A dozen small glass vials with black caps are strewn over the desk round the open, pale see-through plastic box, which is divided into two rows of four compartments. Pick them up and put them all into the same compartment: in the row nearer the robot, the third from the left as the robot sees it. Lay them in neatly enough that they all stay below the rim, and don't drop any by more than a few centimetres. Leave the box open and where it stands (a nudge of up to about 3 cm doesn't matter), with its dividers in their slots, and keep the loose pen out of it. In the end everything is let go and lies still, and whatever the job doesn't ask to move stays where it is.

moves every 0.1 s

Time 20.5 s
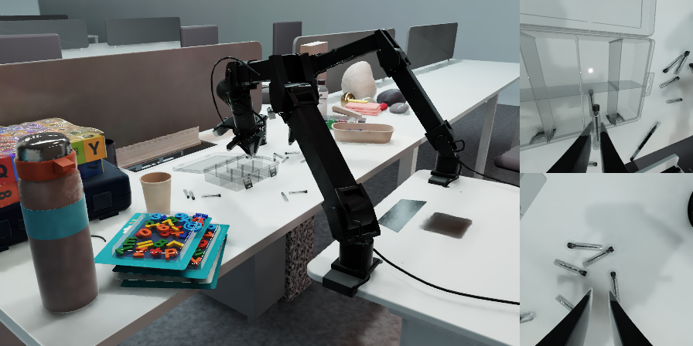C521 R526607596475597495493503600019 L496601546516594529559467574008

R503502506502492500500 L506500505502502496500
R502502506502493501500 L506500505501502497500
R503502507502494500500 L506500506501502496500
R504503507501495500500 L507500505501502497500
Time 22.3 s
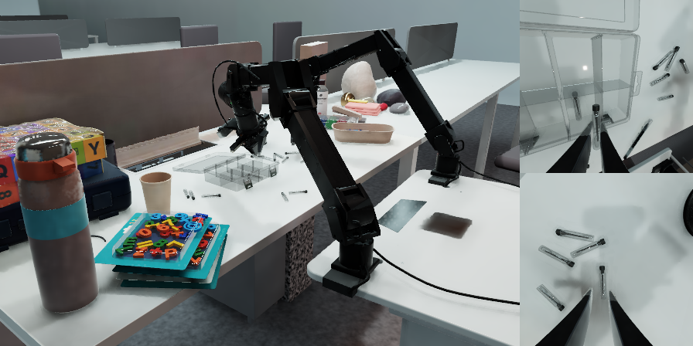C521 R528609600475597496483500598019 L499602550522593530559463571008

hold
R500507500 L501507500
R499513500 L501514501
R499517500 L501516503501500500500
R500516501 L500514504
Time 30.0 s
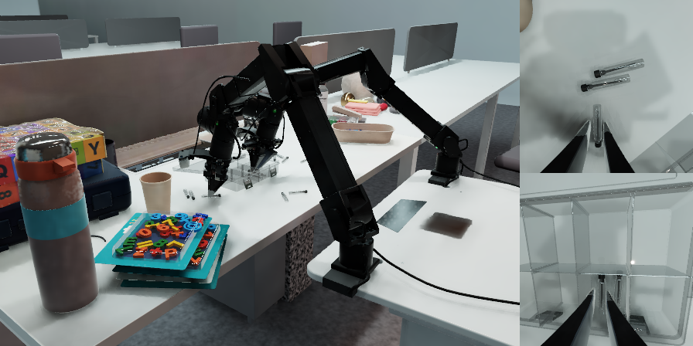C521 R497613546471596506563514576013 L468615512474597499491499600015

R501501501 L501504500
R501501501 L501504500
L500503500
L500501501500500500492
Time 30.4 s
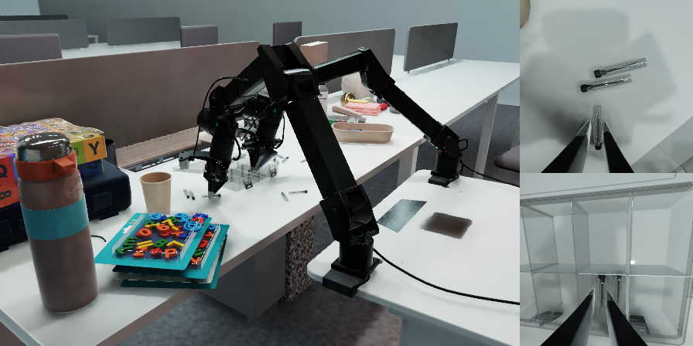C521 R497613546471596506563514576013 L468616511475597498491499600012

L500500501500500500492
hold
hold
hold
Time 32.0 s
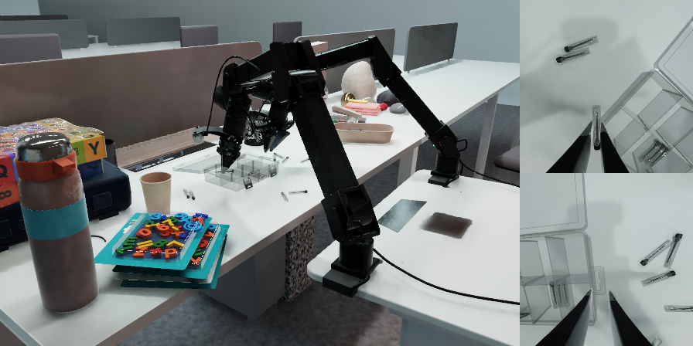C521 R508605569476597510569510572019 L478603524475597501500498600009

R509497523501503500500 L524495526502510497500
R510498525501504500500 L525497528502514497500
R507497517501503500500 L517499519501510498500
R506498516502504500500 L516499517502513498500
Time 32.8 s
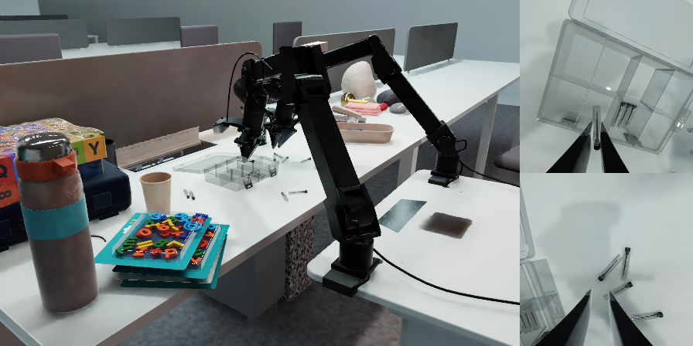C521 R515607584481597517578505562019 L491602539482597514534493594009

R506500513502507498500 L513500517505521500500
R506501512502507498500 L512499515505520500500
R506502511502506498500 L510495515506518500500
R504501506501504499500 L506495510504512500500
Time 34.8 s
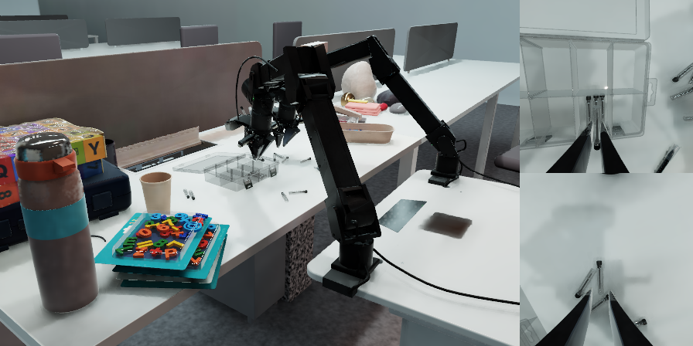C521 R519609592487596523586500552019 L499603548489596527563486576009

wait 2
R500506500 L501505500
R500513500 L501513501
R500517500 L500517501
R500516500 L500517501
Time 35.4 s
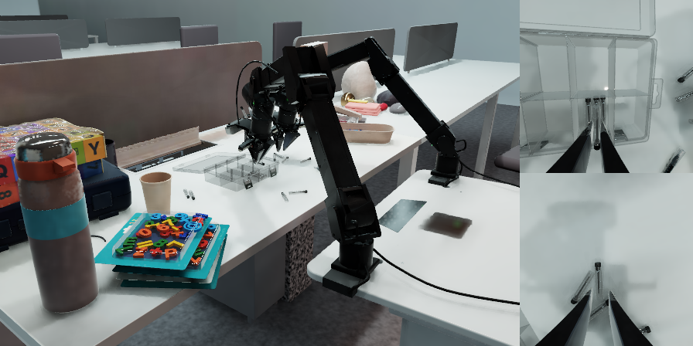C521 R519613592487597523586499552019 L499607548489595528563485576009

R499513500 L500516501
R499511500 L500515501
R499509500 L500512501
R499506500 L500510500
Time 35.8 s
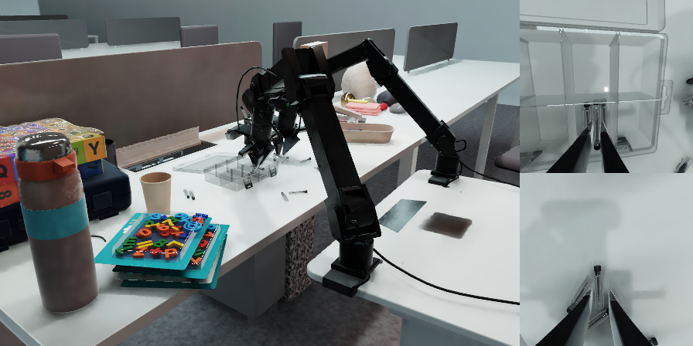C521 R518616592487596523586499552019 L499610548489595528563485576009

R500504500500500501495 L500507500499500500505
R501502500500500500495 L500506499499500500505
L500506499
L500505499
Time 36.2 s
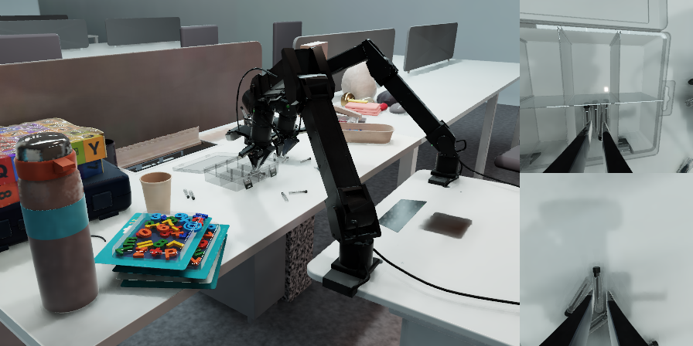C521 R519617592487596523586499552015 L499611548489595528563485576012

L500504500
L500504499
R500500499500500501491 L500503499
R500500499500500501491
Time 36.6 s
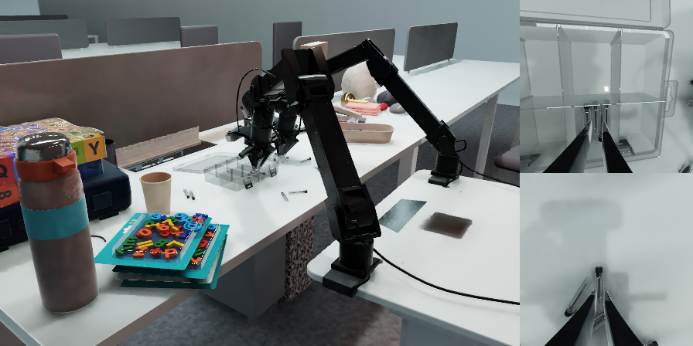C521 R519617592487596523586499552008 L499612548489595528563485576012

hold
hold
hold
hold
L500487500
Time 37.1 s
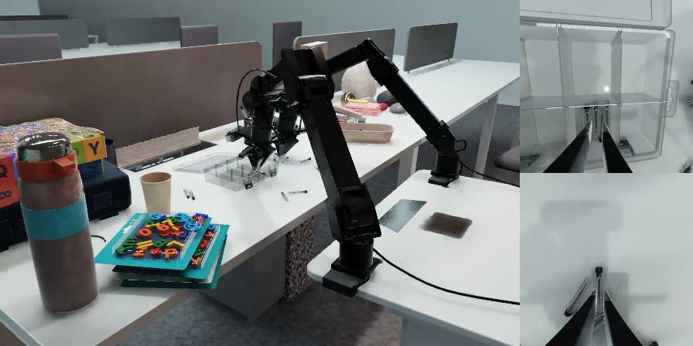C521 R519617592486596523586500552008 L499611548489596527563486576012

L500473500
R500488499 L510474489500499500500
R499477498 L521483476500497500500
R499476499 L519490480
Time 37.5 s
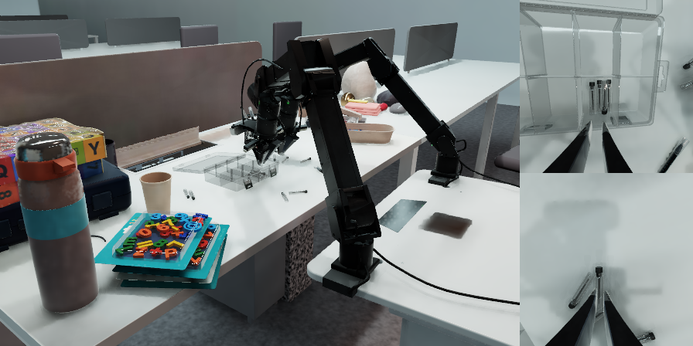C521 R518613591486596522585500552008 L503605543489596526563487577012

R494477488499499500500 L515493486501495500505
R491480476 L515496484501492500505
R489481469498498500500 L516497481501491500500
R489489466497498500500 L516496485502490499500
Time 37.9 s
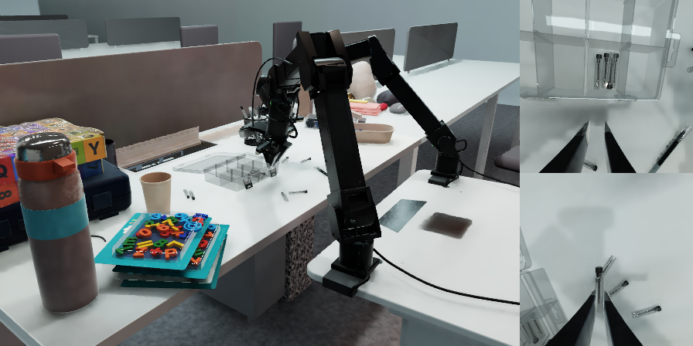C521 R514605583484597521584502554008 L510605536487596524557487581017

R489493467496498500500 L513497487502488499500
R487495465496498500500 L512498486501487500500
R492498477 L507497492501491500500
R492499477497497501500 L508497492501489500505
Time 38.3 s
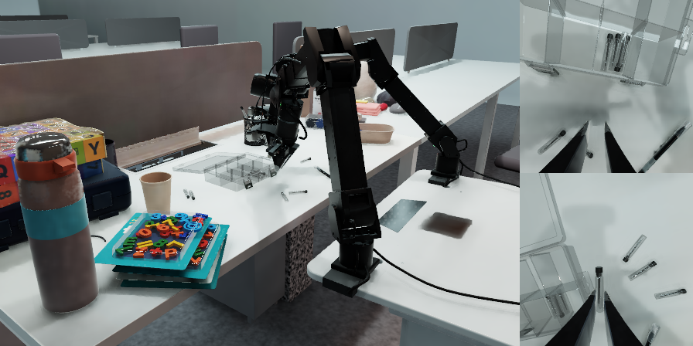C521 R510603571483597516582506557008 L514605531485596522547487587018

R490498474495496501500 L510498488501485500505
R489498476496496502500 L509498488501486500500
R489499472494495502500 L509498490501484500500
R489500473493494503500 L509499488501480500500
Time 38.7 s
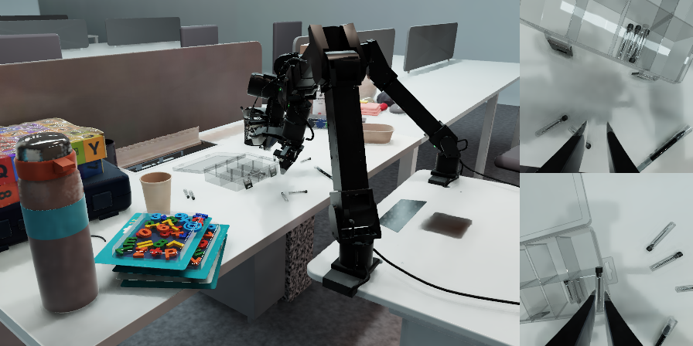C521 R506602562479597508578511562008 L517606527481596520531487594021

R488500473491492504500 L510499486501477501500
R487500473491491505500 L510499486502476501500
R488501478492491506500 L507499488502477501500
R489501480492491506500 L506500489502477501500
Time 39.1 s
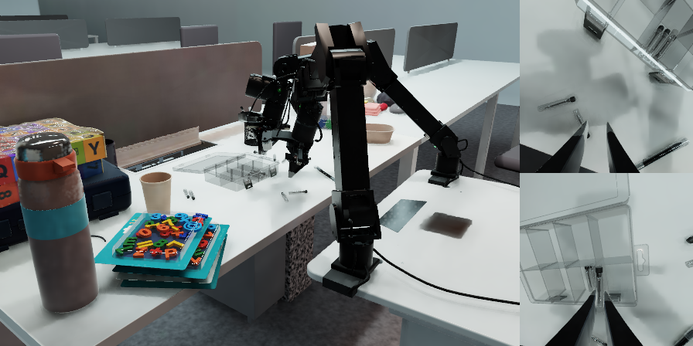C521 R503603553474596495571523567008 L521606523476596515505485599021

R491499483493491506500 L506500489502479501500
R491496485494492507500 L505499490501480502500
R493496490496495505500 L502498493501487501500
R493496492497496505500 L502499493501490501500
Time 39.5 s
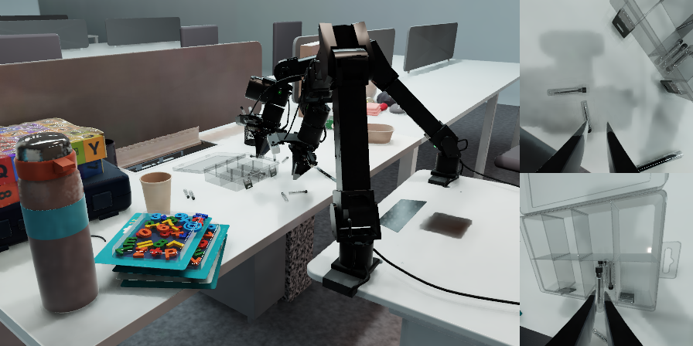C521 R501604549470594486565531570008 L523607520472595512486484598021

R494496492497496504500 L503500493501491501500
R494496491497496504500 L503499494501491502500
R494497491498497503500 L503499494501492502500
R495498491498497503500 L502500493500494501500
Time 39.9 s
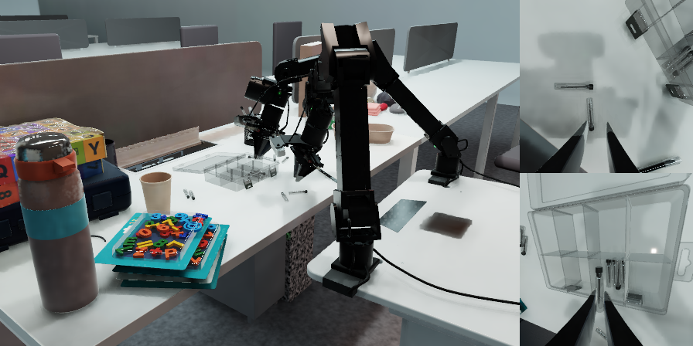C521 R499604546468593482561535571008 L525607518470595510477483596021

R495499491499498503500 L503500493500495501500
R496499494 L501499495500496501500
R496497497 L500498496
R497496499 L499498497
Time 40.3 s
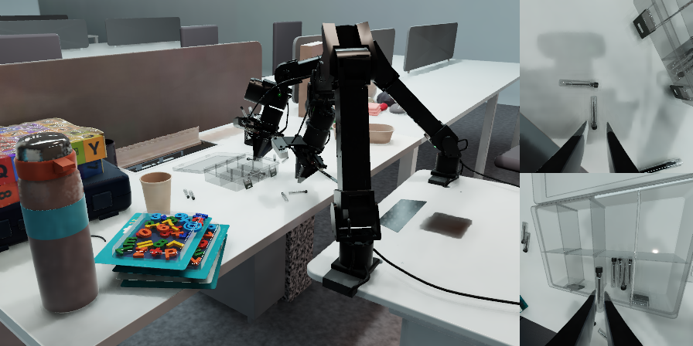C521 R499604544467592481560536571008 L526608518470595509474482595021

R498497500 L499498497
R498497500 L499498497
R498496500 L499498497
R498497500 L499499498
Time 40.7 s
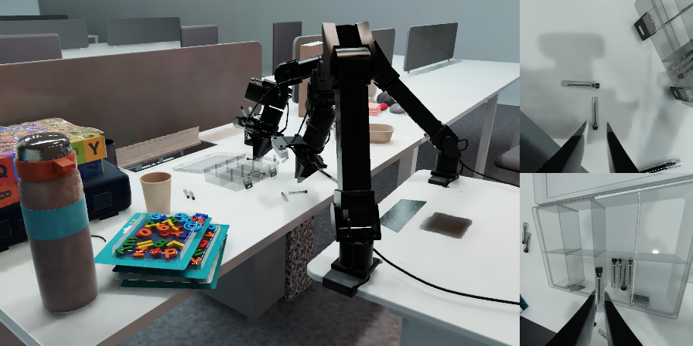C521 R498604544467592481560536571008 L525607517469595509474482595021

R498497500
R498498500
hold
hold
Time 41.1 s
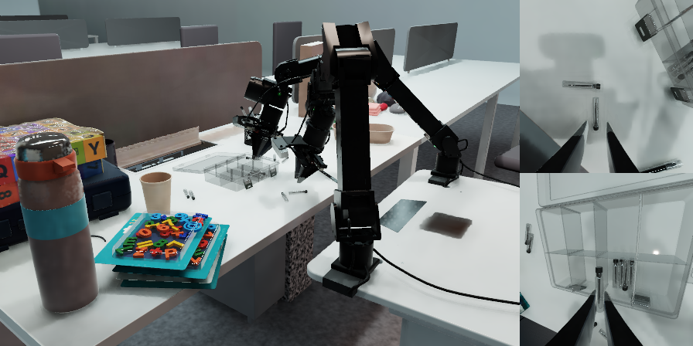C521 R498604544466592481560537571008 L525607517469595509474482595021

hold
R500506500 L500506501
R500513499499499500500 L501513501500501500500
R501517499 L501516502
R500516499 L501517502500502501500
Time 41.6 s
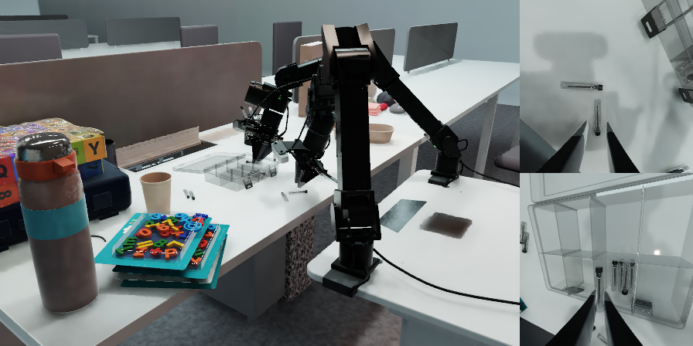C521 R498607544465592480559538571008 L525611516469595509474482595021

R500515500 L500515502
R500514501 L500513502
R501513501 L500510502
R501511501 L500508502
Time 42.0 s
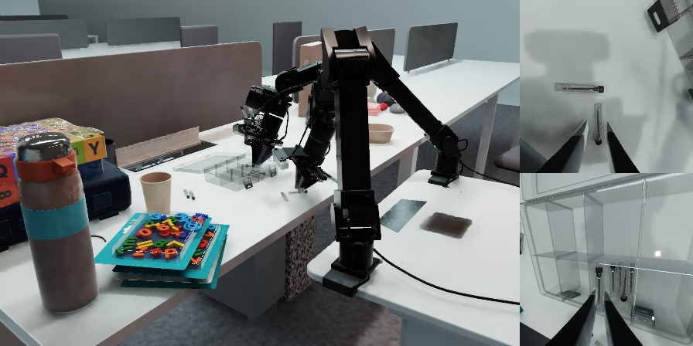C521 R498610544465591480559538571008 L526615517468594509475482595021

R501509501500499498506 L499505501500500500493
R501507501500499498506 L499504501500500500493
R502506501 L500503501500501500487
R503505500 L500503501500501500491
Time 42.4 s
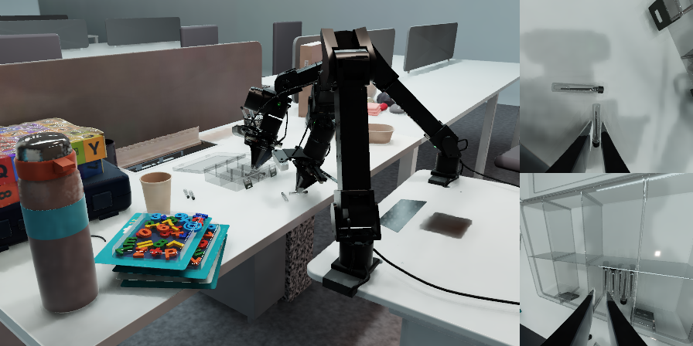C521 R497610544465592480558538572013 L526615517468594510475482595009

R503492500 L499503501
R503478500 L499503500
R506477514501503498500 L500493501
R511484528502506496500 L500483501499502499500
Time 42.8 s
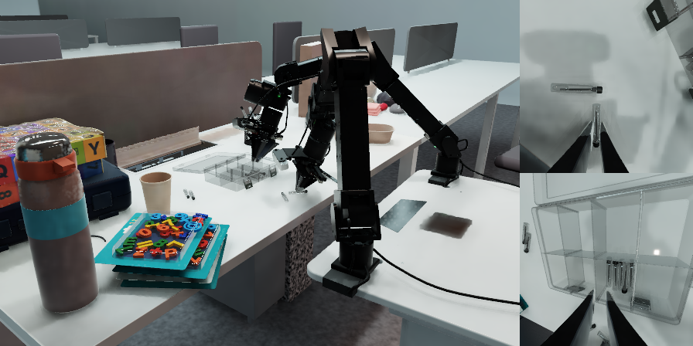C521 R499605546467592480560537571013 L525614517468594510476482595008

R513490534503508495500 L499478501
R513494536504509495505 L492476510501505498500
R513498534504510495505 L484477519501508497500
R512499533504510495500 L480479524501510497500
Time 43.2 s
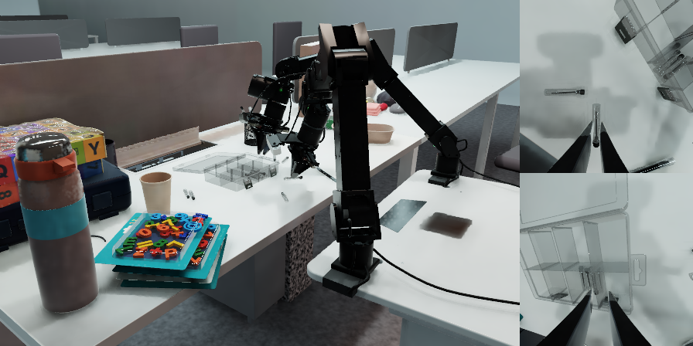C521 R503604558471595487570530565018 L521606522470595513481481596008

R512500534505512494500 L481486525500513497500
R511501533506513494500 L480491527501515496500
R510504525505512494500 L484494523501513497500
R510507525506514493500 L484495522502515497500
